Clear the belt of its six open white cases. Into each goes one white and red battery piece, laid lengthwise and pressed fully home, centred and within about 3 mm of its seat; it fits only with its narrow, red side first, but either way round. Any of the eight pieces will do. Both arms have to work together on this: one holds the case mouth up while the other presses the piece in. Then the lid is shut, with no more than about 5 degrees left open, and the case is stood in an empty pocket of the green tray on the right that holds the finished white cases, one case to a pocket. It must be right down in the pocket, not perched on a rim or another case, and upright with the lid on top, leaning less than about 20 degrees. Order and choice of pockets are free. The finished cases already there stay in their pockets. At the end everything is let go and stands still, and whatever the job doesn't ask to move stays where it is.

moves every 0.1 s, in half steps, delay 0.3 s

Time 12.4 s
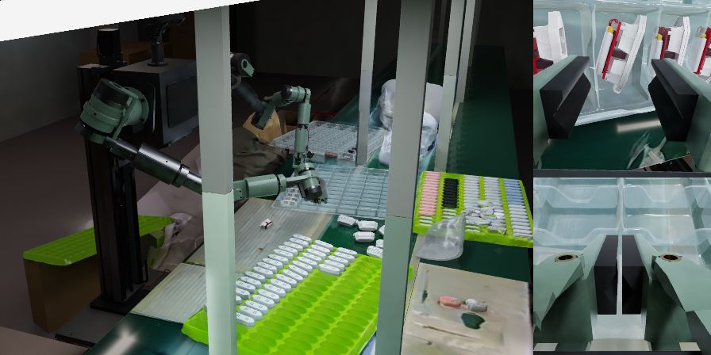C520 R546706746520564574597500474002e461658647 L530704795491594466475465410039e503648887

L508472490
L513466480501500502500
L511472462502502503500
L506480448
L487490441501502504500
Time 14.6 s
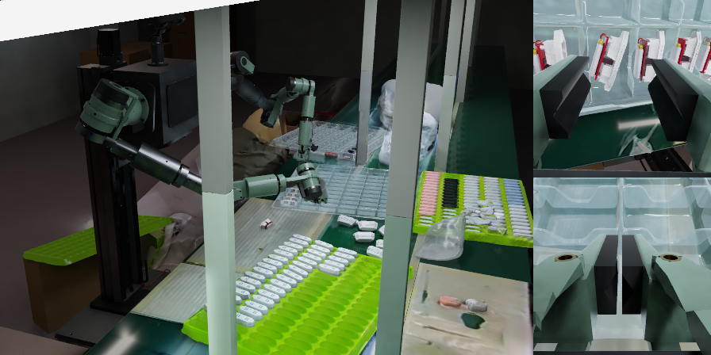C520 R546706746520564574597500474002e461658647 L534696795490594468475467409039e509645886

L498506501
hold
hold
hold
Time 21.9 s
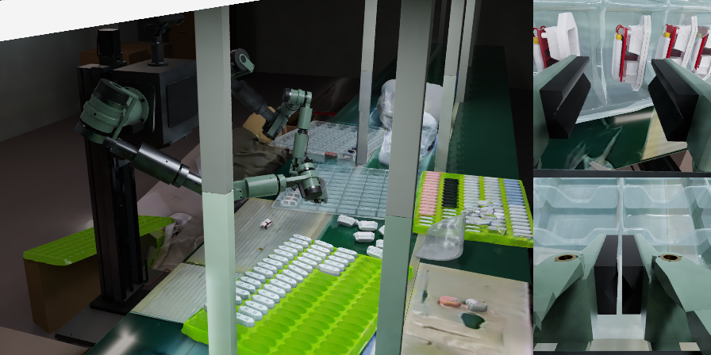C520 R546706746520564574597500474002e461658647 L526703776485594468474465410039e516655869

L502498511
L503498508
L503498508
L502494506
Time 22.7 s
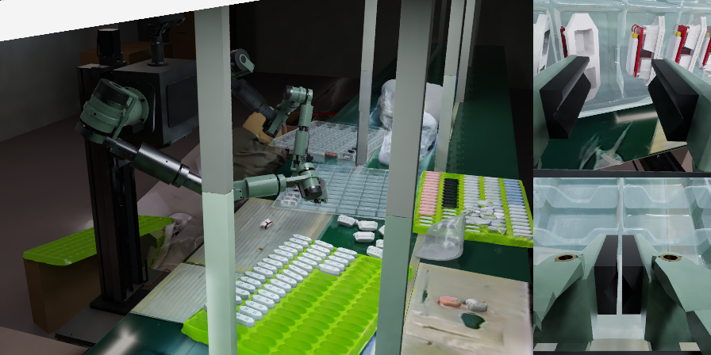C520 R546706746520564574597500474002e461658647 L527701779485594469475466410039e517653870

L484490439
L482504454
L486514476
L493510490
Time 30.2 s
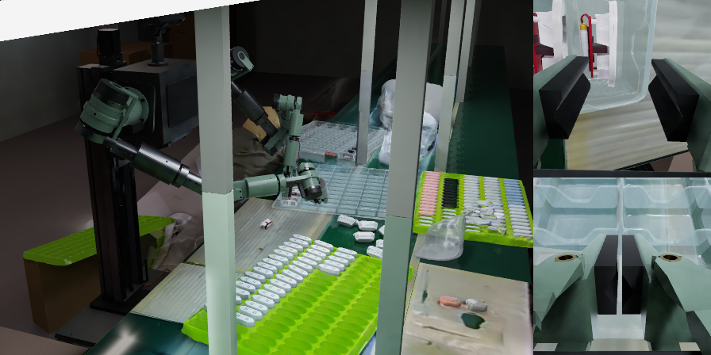C520 R546706746520564574597500474002e461658647 L517703751487593467475464410039e519667843

L511506509
L510504508e493506497
L500500500500500500500
L500500500500500500500
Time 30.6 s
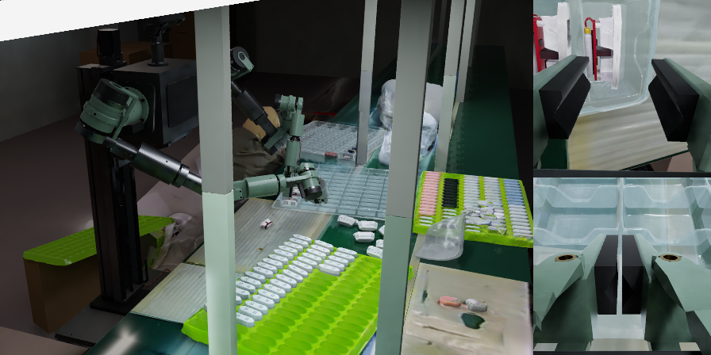C520 R546706746520564574597500474002e461658647 L517703752486593466475463410039e518667844

L508506504
L507502503
hold
hold
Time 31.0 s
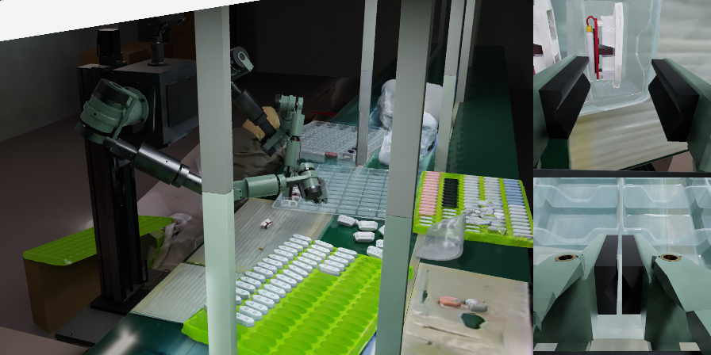C520 R546706746520564574597500474002e461658647 L518704753487593466474464410039e517668844

R500500500500500500506 L503502501
L506502501
R500500500500500500514 L507502500502500499500
R501500502500500500514 L510502501
R500500500500500500512 L508502502503498501500
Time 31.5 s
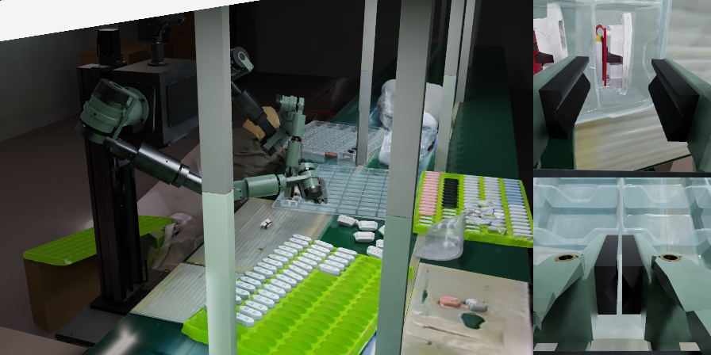C520 R546706746520564574597500474002e461658647 L519704753487593467474464410039e517668844

L507504503
R501496502 L503500505
R503490501 L502496506
R503476491 L503494508e495506496
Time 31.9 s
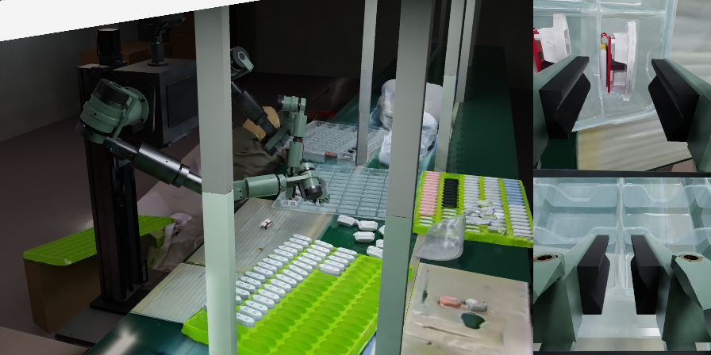C520 R546706746520564574597500474014e461658647 L521705753487594468475465410039e518667844

R503462483 L503492508e494506494
R501456461e510500457 L502492506
R499456443e508506444 L502494506
R481468410498502501500 L503494508
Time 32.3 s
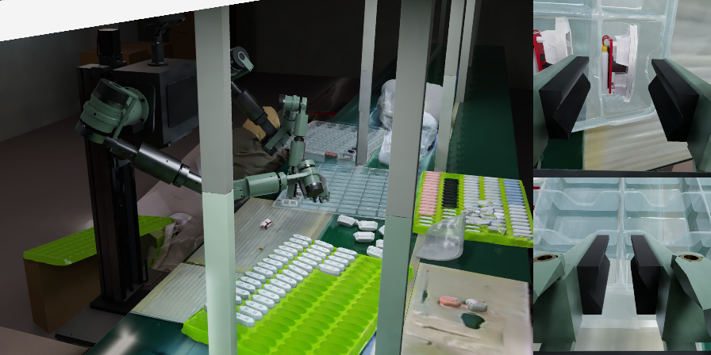C520 R546701744520564574597500474014e461658643 L522704755487594468475466409039e518667844

R462476384498504504500 L502494511
R448492364493512514500 L502496511
R439502358488520525500 L504498509
R439504361482530534500 L503498508
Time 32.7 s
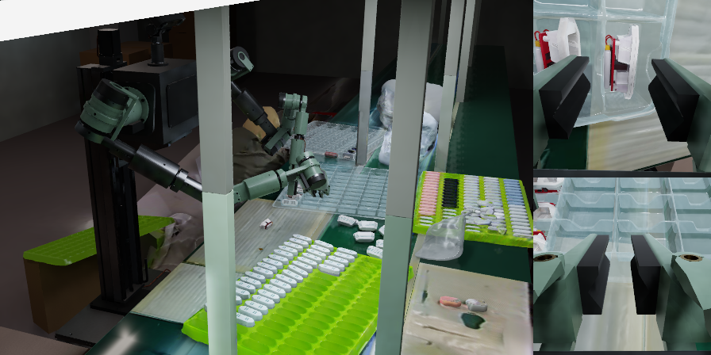C520 R542693727520565574596501473014e460661630 L522702757487594468475466409039e518667845

R443504367479540540500 L502498506
R443504363475548543500e492500462 L501492502
R438502356472554545500e497496471 L500486500e503502486
R438502356470556542540 L502480482499520488535e518496469
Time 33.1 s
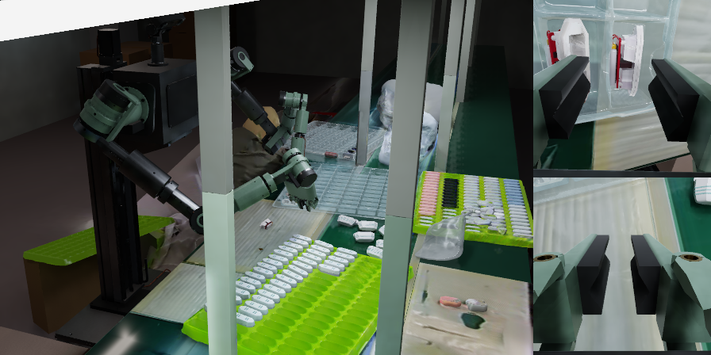C520 R528693697517577561584521450014e455665615 L523702758487594468475466409039e518667845

R437502357469558537540 L506476462497540478535
R437502357468562531540 L506478441496564469526
R438500356466564528531 L507482423497582459508
R441500367468560524519 L497484420498582458500
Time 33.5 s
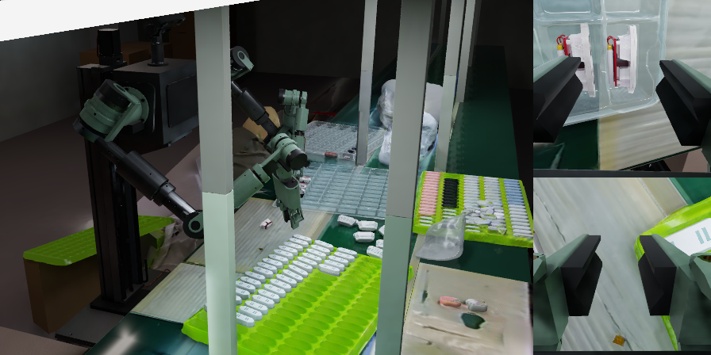C520 R516694670511591539551529419034e455664608 L523699756489595470464468413058e521665841

R444500376469558518510 L489486426500578460500
R459500405476544511500 L476490432502582460500
R471500435483528507500 L467494433506586458500
R486500468491514504500 L461494437508588458500e517472407
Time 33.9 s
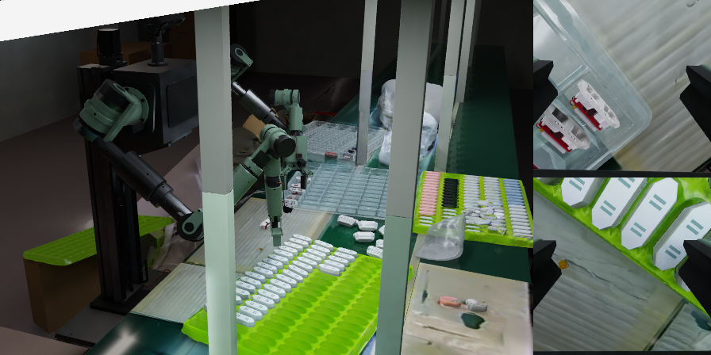C520 R504694640504599511502511401072e454663601 L523696741500596471414485452075e531659827

R497500492 L454496442511588459500e511472404
L452498453514582460500
L455498460515578461500
L455498468518582462500
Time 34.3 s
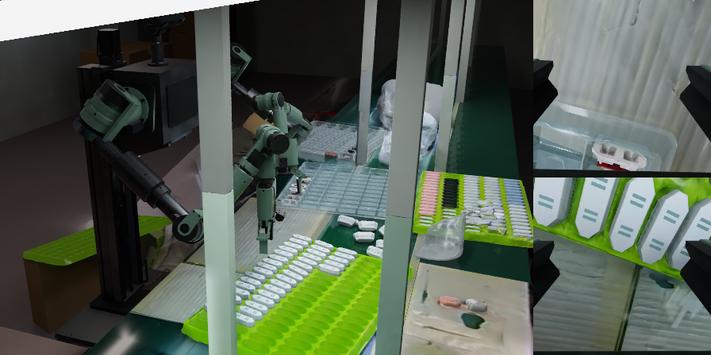C520 R498694628500600500483500401073e453662598 L515695727511596473403516518075e536652810

L452498474522586461500
Re501492483 L454504478527586461500e484464407
Re501490480 L457510478527584461500e476470413
L460518472530584461500
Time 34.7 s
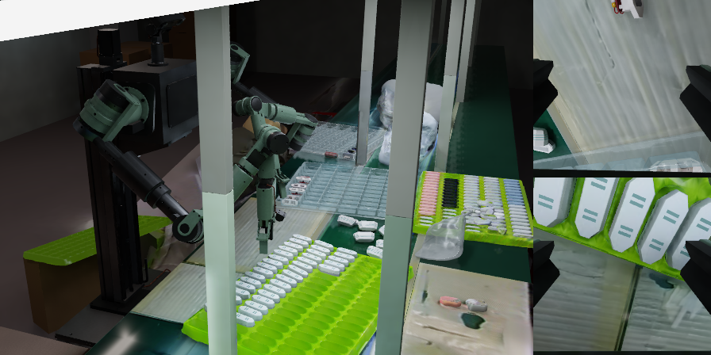C520 R498694628500600500483500401073e453662597 L504695719524594475450534579075e537642788

L463522467532584462500
L473524463529570468500
L482526462526558473500
L492522474515536483500e479492468
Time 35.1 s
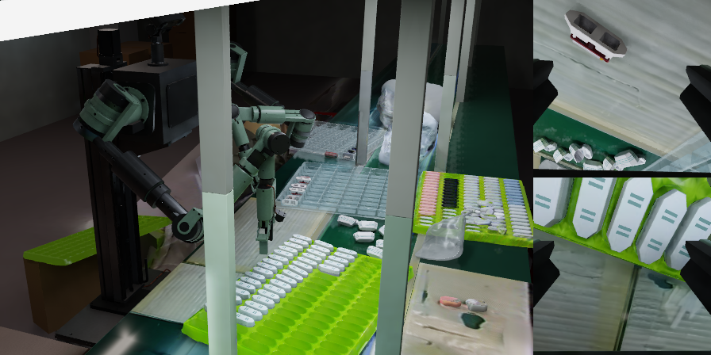C520 R498694628500600500483500401073e453662595 L496698714534591477512521597075e533634771

Re502492484 L500518486506514494500e488510493
Re502492484 L501510494
hold
hold
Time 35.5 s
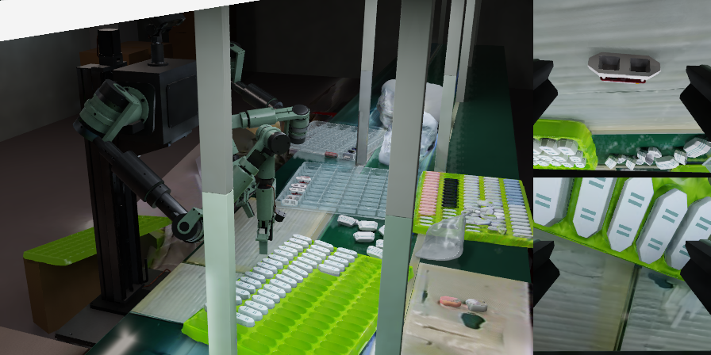C520 R498694628500600500483500402073e453661595 L493704708541589477549500587075e528628760

hold
L507508500501502497500
L512516499
L517522496500502500500
L521526496500504500500
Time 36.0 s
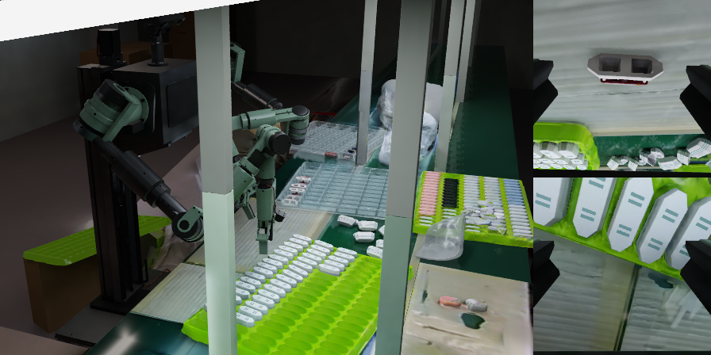C520 R498694628500600500483500401073e453661594 L493704707541588477549500587075e528629760

L517524496
L509522496e500522514
L505514497500500500495e498522511
L502508499500500500495
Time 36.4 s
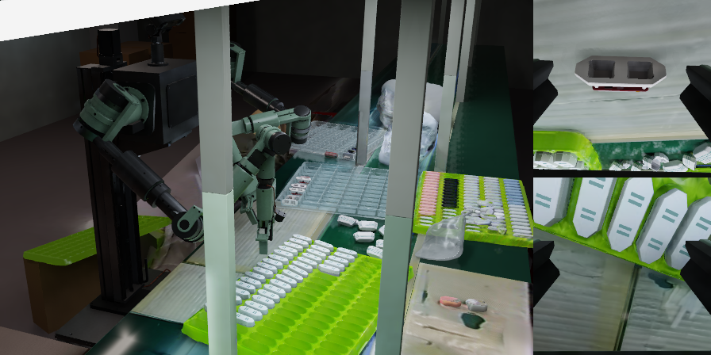C520 R498694628500600500483500401073e453661593 L497709707541588476551500586075e530630763

L502502499500500500495
L502500499500500500491
L500500500500500500491
L500500500500500500491
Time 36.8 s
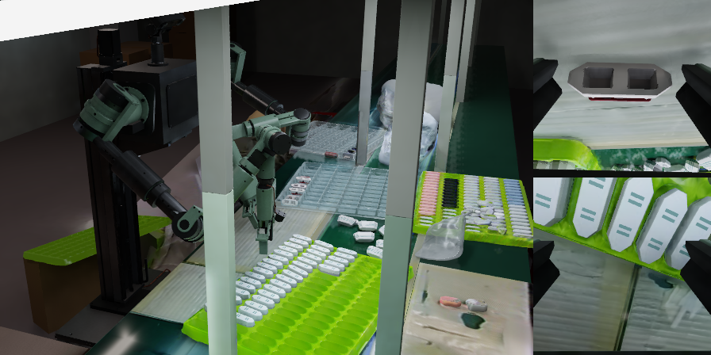C520 R498694628500600500483500401073e453660593 L498712706541588476551499586069e530633764

L500500500500500500491
L500500500500500500491
L500500500500500500491
L500500500500500500491
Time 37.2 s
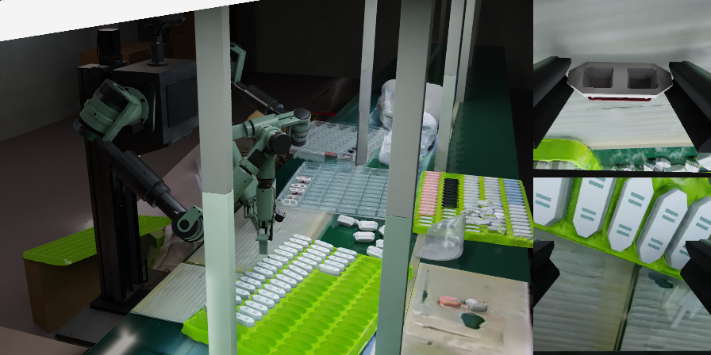C520 R498694628500600500483500401073e453660593 L498712706541588476551499586057e530633764

L500500500500500500495
L500492500500498500495
L500486500501498502495
L501464497497496507506
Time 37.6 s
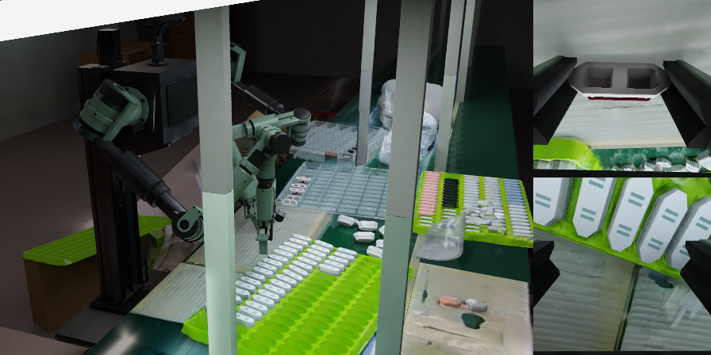C520 R498694628500600500483500401073e453660593 L498711706541588476551500586053e530632764

L503444493494494509500
L507458481483478528500
L508476468472462548500e541538591
L511488462469452561500e535560618
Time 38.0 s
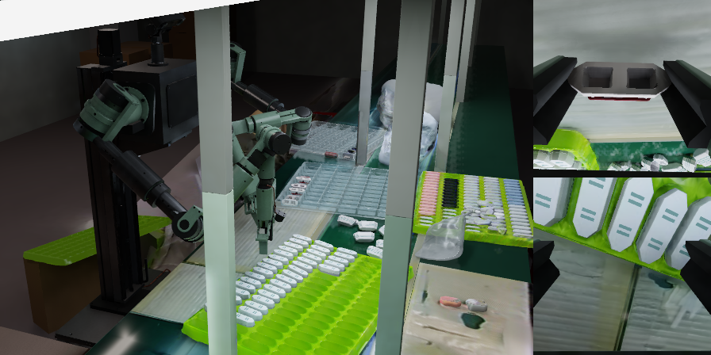C520 R498694628500600500483500401073e453660593 L498706705539589476549502587053e532632767

L510496457468444574500
L511498459476444576500
L510500460482448574500
L510504460488450575500
